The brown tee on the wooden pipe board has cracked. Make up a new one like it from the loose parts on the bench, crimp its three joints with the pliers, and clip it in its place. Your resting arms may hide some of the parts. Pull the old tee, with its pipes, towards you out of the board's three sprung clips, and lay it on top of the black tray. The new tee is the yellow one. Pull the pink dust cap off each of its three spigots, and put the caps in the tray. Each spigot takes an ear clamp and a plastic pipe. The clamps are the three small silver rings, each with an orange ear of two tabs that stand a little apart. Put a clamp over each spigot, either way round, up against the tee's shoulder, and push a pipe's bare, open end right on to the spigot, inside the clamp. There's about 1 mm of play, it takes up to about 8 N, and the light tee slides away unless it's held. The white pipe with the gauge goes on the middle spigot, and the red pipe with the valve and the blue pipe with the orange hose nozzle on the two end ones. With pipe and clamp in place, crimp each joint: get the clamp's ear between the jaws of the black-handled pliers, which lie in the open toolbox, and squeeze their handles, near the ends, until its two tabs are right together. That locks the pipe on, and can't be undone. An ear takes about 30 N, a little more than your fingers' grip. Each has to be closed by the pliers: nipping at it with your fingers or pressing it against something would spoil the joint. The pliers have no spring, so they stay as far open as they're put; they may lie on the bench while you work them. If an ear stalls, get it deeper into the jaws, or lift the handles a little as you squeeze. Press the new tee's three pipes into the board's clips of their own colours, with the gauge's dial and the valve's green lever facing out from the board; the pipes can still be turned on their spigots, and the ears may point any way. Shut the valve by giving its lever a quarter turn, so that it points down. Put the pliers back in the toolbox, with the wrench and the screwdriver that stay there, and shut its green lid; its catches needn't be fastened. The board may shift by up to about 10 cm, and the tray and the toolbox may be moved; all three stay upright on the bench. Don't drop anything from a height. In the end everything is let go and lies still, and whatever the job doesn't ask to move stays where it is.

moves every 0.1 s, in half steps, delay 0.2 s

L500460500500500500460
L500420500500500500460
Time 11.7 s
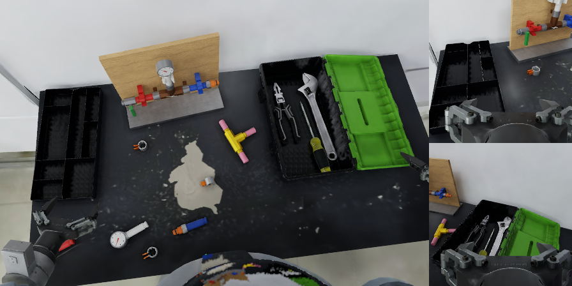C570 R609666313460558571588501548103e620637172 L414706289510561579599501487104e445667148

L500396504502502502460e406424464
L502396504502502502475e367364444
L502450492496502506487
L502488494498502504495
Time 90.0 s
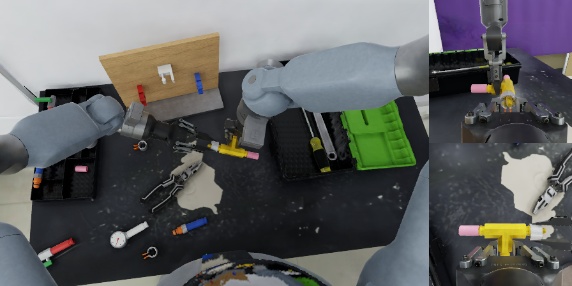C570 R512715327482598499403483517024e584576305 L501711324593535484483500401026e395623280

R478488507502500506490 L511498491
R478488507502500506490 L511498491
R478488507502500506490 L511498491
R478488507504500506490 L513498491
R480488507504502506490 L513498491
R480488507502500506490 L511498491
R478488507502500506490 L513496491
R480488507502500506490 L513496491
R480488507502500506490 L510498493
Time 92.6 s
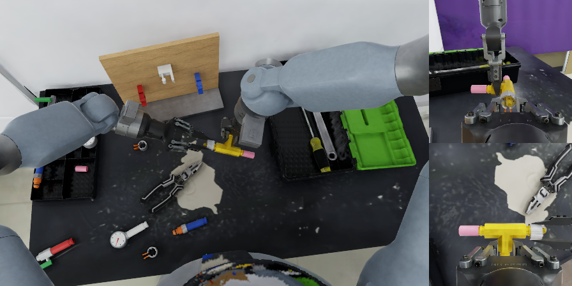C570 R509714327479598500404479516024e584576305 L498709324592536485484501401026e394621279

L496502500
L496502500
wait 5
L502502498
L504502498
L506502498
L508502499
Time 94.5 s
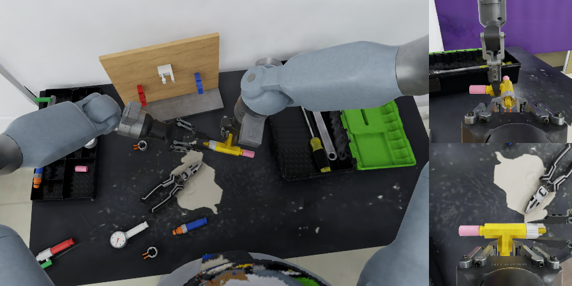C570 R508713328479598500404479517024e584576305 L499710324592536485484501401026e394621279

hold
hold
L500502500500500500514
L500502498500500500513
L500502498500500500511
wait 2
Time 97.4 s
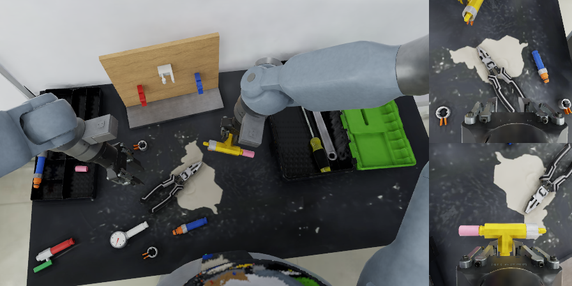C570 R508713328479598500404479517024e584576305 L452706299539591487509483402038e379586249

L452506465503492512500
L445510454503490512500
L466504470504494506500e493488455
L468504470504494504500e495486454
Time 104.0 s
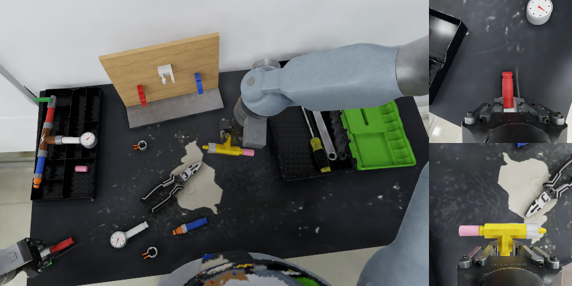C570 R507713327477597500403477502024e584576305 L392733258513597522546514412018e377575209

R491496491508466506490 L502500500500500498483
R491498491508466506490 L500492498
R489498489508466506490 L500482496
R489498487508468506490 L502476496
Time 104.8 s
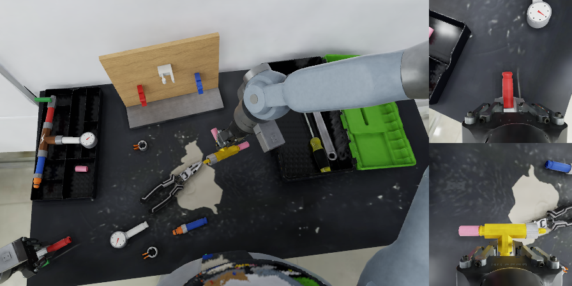C570 R503712324469595498419472449024e586577304 L392728258513597523546514412018e379570209

R485496487510466507490 L504476496
R487496487509468509490 L504476498
R487496489509468509490e492490498 L506476498
R489496489510470507490e486486499 L506478498
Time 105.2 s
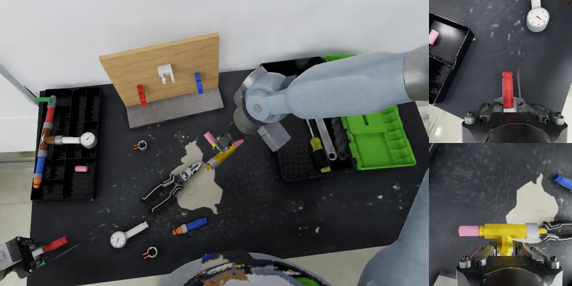C570 R501712322465594497436473428024e587577304 L392723258513597522546514412018e382565209

R493498492510474505490 L506480498
R494498494506480504490 L504484498
R496498494502490502490 L504490498e510488507
R496498498504490502490 L504492496e507488508
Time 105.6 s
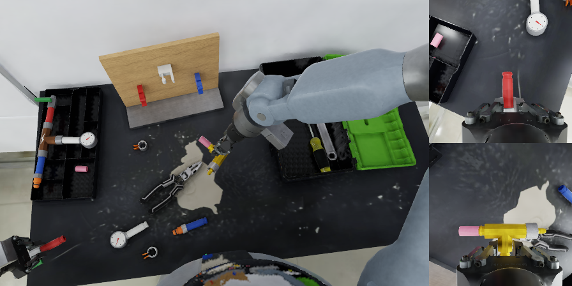C570 R499712320462592495452475416024e586576304 L392719258513597523546514412018e385562208

R496498498506486504490 L504490498
R494498494506486504490 L504488500
R496500494506486504490 L504488500
R496498496504488502490 L504490498
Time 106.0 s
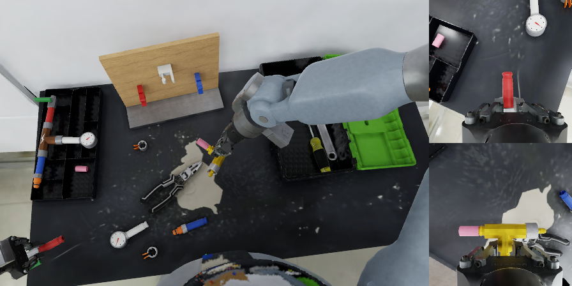C570 R498712320460592495459477412024e586576304 L392718258513597522546514412018e386560209

Re494494500 L504494498
L506498498
L504498498
L504498498
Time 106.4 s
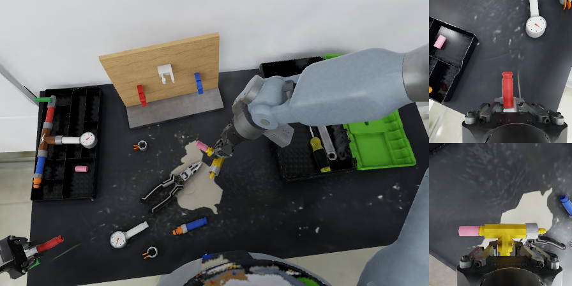C570 R498711319459591494465479409024e586576304 L392717258513597523546514412018e387559209

L504498498
L504498498
L504498498
hold
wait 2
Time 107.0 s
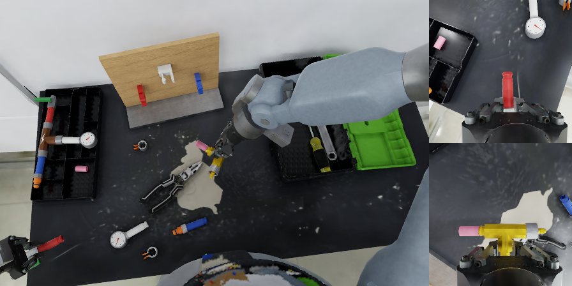C570 R498711319459591495465479409024e586576304 L392716258513597522546514412018e387559209

hold
L498500500e500498502
L494500500496496502490e501496508
L486500501492492501490e503494518
L484498505490490501490e504492528
L478498505488488503490e508490539
L480496507486486503490e509488549
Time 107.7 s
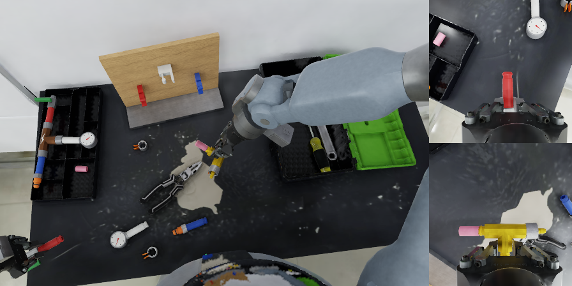C570 R498711319459591495465479409024e586575304 L391716258512598518551510414018e388558213

L485498511484482501490e509490557
L495500516482480497490e510494565
L509500521480480495490e510498571
L520502525478480493490e511502577
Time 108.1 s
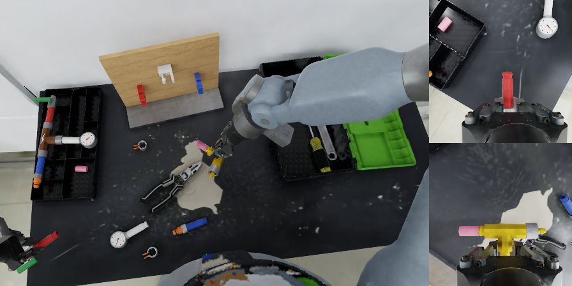C570 R498711319459591495465479409024e586575304 L390716260512599509562499422018e390556223

L542506531479480491490e513508583
L560510534477478487490e513514585
L584510537477478481490e515522587
L602512540477478479490e514528589
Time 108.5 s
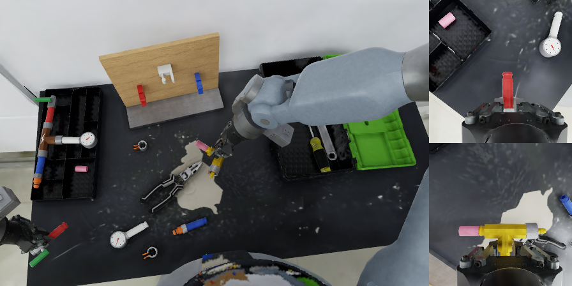C570 R498711319459591495465479409024e586575304 L400716265520598495574482435018e392557239

L622512540476478474490e516536589
L640508539476480470490e517542585
L650504537476480466490e517548581
L658498536474478464490e517554577
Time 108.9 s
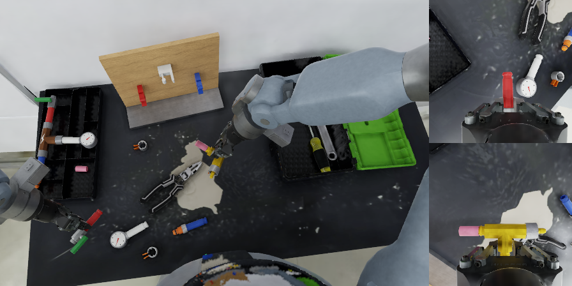C570 R498711319459591495465479409024e586575304 L421717272537592485578460451018e395562254

L660494532474478464490e516556571
L658486532476480464490e516556563
L653478528476482464490e517556555
L641472527478482467490e515554549
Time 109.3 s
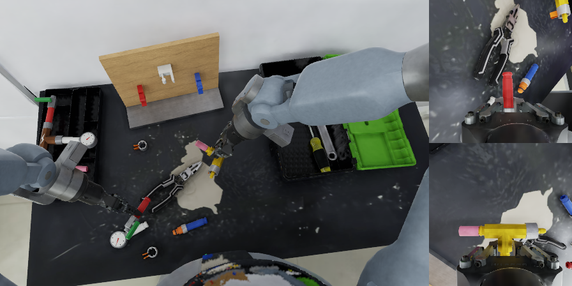C570 R498711319459591495465479409024e586575304 L455716279563575478570434474018e398573269

L625470526480484469490e513550541
L603472522482486473490e510546533
L581476521485488479490e508538525
L559480516489492485490e507528516
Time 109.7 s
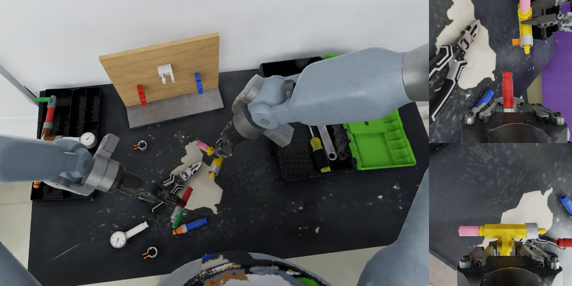C570 R498711319459591495465479409024e586575304 L485708285583552478552415496018e402583279

L534488508495496490490e503518510
L512496505e502510504
hold
hold
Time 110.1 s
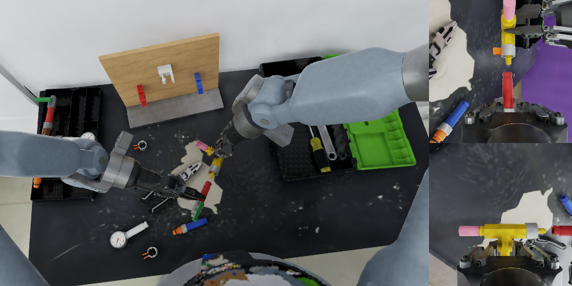C570 R498711319459591495465479409024e586575304 L493706287587544479546411502018e403587282

hold
hold
hold
hold
hold
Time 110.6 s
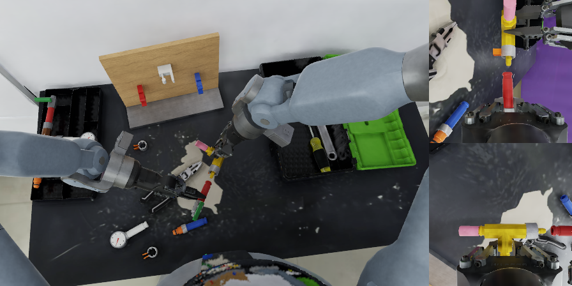C570 R498711319459591495465479409024e586575304 L493706287587544479546411502018e403587282

L502502502505502508490
L504502506509502519490
L508496506507502512490
L506498504
L502502504
L502504506e513498509
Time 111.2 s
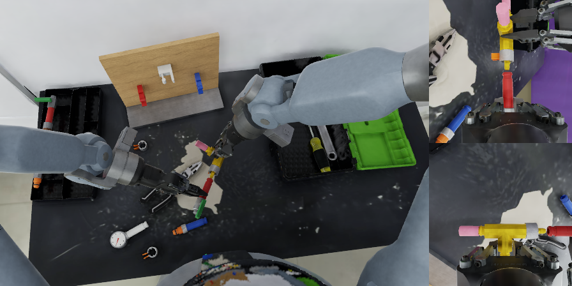C570 R498711319459591495465479409024e586575304 L494706289583552480552415498018e406583282

L501504508e517498511
L501504510
L501504510
L501504510
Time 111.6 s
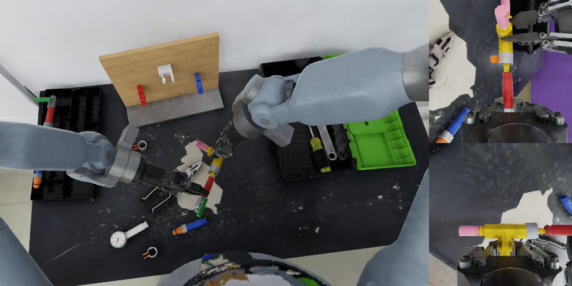C570 R498711319459591495465479409024e586575304 L495706290583552480552415498018e407583283

L502502506
hold
hold
hold
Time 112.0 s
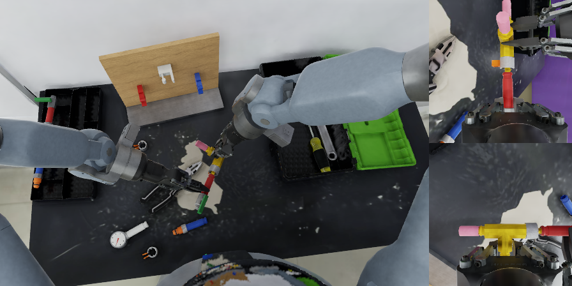C570 R498711319459591495465479409024e586575304 L495707292583552480552415498018e408583284

L502502506
L505504512
L507504516
L505504518
R496498496 L505504520
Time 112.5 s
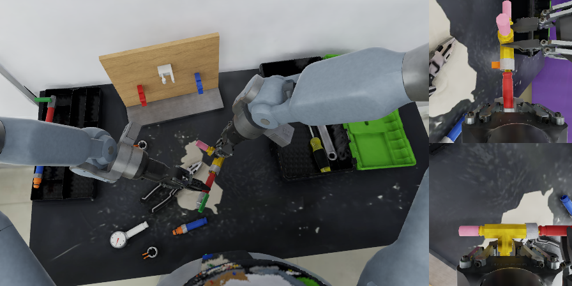C570 R498712320460591495465480409024e586575304 L496707293583552480552415498018e409584285

R494498494 L505504520
R494498494 L503502514
R496498496 L501502510
R496498498 L503502512
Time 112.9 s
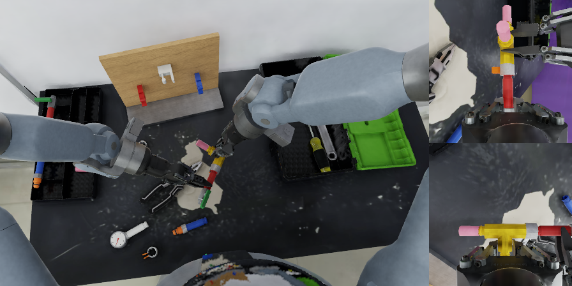C570 R498712320460591495465479409024e586575304 L497707295583552480552415498018e410585286

R498500500 L501502510
L500502508
L498500502e508494502
L496500498e506492500
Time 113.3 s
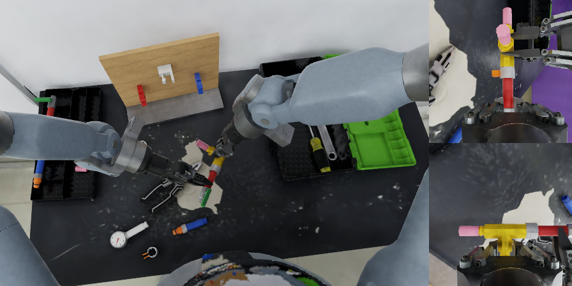C570 R498712320460591495465479409024e586575304 L497708296583552479552415498018e411585287

L496500498
hold
hold
hold
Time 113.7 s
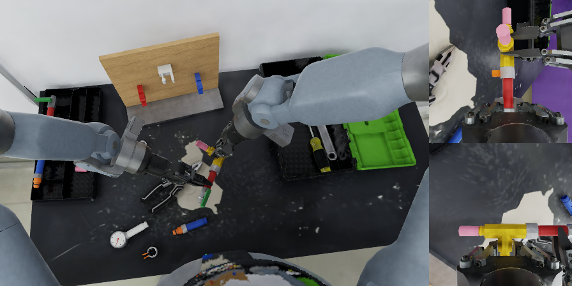C570 R498711319460591495465479409024e586575304 L497708296583552480552415498018e412584287

hold
L500500500500500500523
L500500500500500500523
L500500500500500500520
R506504502 L500500500500500500506
R506504502
R506502502
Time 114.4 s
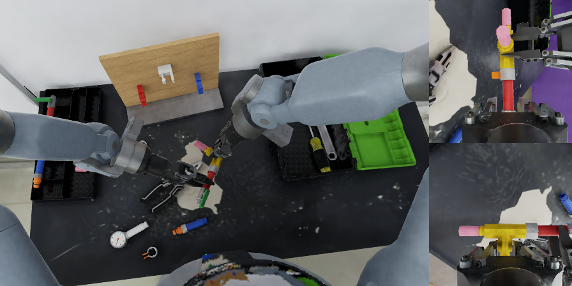C570 R497711319459591494465479409024e585576304 L497708296583552480552415498039e411584287

R506502500
L474484506
L449468513
L437464520504500500500
L457476515
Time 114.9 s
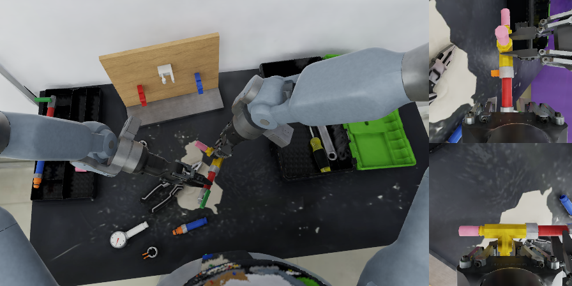C570 R497711319459591494465479409024e585576304 L492704296583551479552415498039e410582285

L463480520514508503500e512468493
L460476524526516502500e519462491
R498500500510494495490 L472482530534520502500
R496500496521488487490 L488496525532520504500
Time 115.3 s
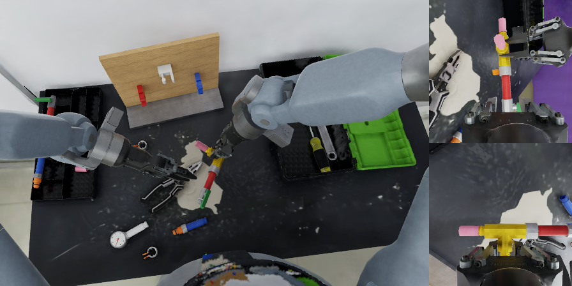C570 R497711319459591494465479409024e585575304 L485700299582553480552415489039e409577282

R491500487523484485490 L501498522532522502500
R491498485523482485490 L501498522534522502500
R495498490515490491490 L499498522532522502500
R495498492504496498490 L501498520532524504500
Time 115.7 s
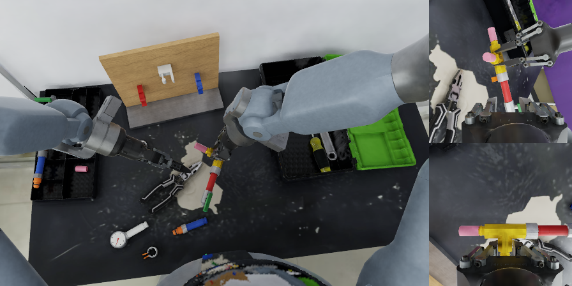C570 R498712319469595507472497404024e580572304 L482699305578560482549423458039e411573280

L503498520532526504500
L503496520530526502500
Re512512503 L501498522530526502500
Re514512503 L499500524530524504500
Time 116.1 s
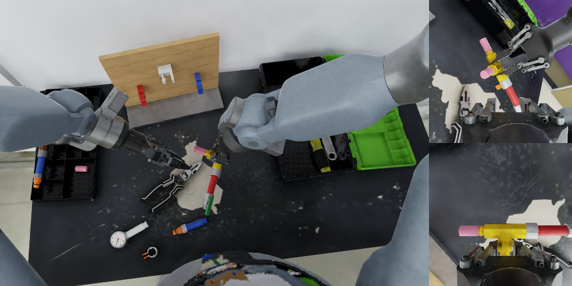C570 R497712318470595508474500403024e577571304 L482698308574565481540436434039e412570280

L501498524530526504500
L501498522530528502500
L501498524530528502500
L501498522528526504500
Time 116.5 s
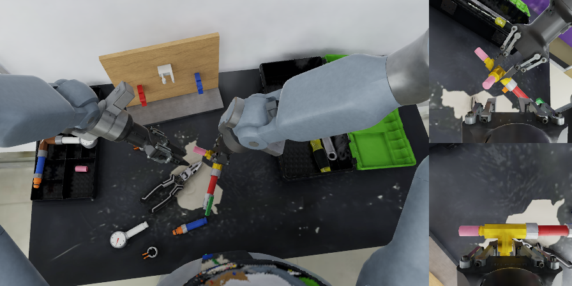C570 R497712318470595507474499403024e579572304 L482698311570570482528451418039e415568280

L501498522528528504500
L501498522528528504500
L501498524528528504500
L501498522528530504500e502496498
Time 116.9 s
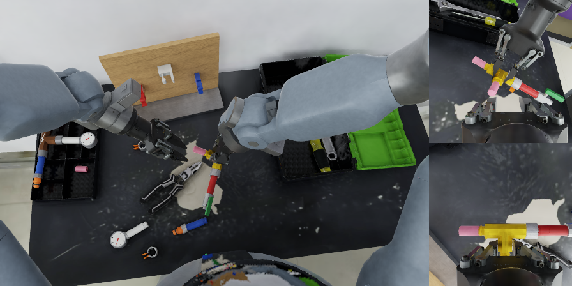C570 R497712318470595508474499403024e579572304 L482698315565574483511469406039e418567280

L501498522526530504500e498500500
L503496524524530501500
L503496524524530501500
L503498524526530504500
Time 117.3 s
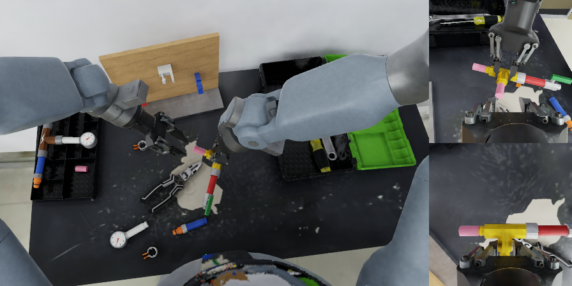C570 R497712318469595508474499403024e579572304 L482698319559579484487489401039e420565281

L511514513516518503500
L522526503504506500500e489524511
L520532493e481532513
L516524499
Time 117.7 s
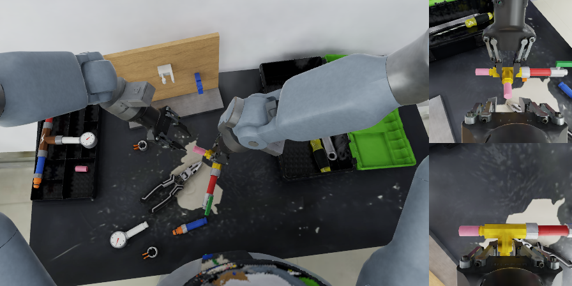C570 R497712318469595508474499403024e579572304 L484701321555582485473500404039e422566282

L512514501
L510514499
L510514499e488516503
L508514499e484518503
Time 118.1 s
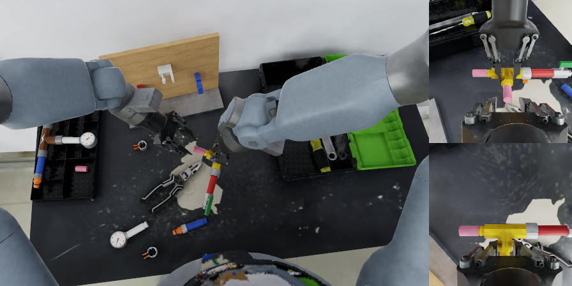C570 R497712318469595508474499403024e579572304 L486704321556582485474500403039e420570284

L508510499
L506508500
L504510500
L506510498
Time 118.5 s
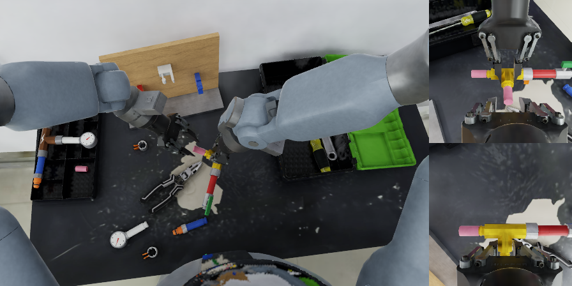C570 R497712318469595508474499403024e579572304 L487706320556582485474500404039e419572285

L506508500e488512501
L504504500e486510499
hold
hold
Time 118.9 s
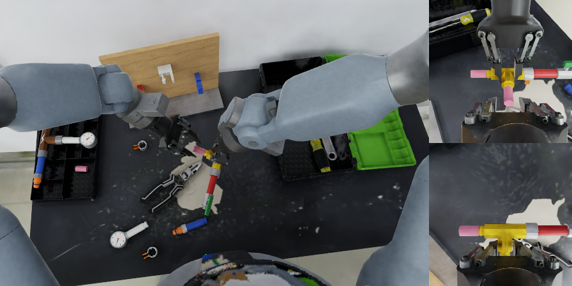C570 R497712318469595508474499403024e579572304 L488707320555582485474500404039e418573285

hold
L500502500500500500461
L500502500500500500461
L498500502500500500473
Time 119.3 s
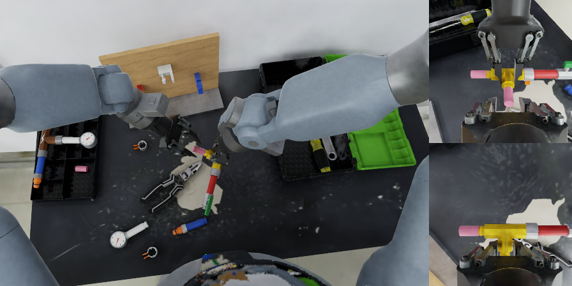C570 R497712318469595508474499403024e579572304 L489708320556582485474500404033e417574285

L500500502500500500486
L500500502500498500486
L500500502500498500486
L484494505
L467488510
L443484512
